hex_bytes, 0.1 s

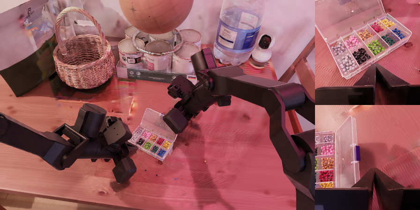R 60 568 471, -45 84 29, 60 5 80, 0. L -68 607 373, 67 64 37, 45 5 -89, 0. Camera 632, 0 75 67, 100 0 0

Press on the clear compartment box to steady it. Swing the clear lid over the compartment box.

7F4801812800800800FFF8087FB80B800800800FFF
